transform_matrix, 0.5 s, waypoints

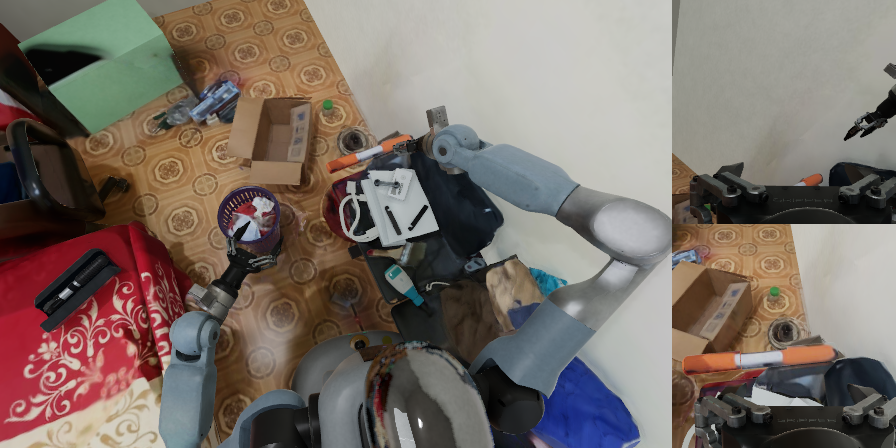R 667 -225 320, 57 6 -82, 13 -99 2, 104. L 441 215 382, 79 -60 -9, -58 -80 17, 104. Camera 116 87 1230, 34 -5 -94, -16 -99 0
right matrix: 0.812 0.131 0.569 0.667 0.120 -0.991 0.058 -0.225 0.571 0.021 -0.820 0.320; gripper: 0.104
left matrix: 0.176 -0.581 0.795 0.441 0.083 -0.796 -0.600 0.215 0.981 0.171 -0.092 0.382; gripper: 0.104

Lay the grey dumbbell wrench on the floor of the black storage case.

left matrix: 0.355 -0.700 0.619 0.452 0.265 -0.559 -0.785 0.134 0.896 0.443 -0.013 0.433
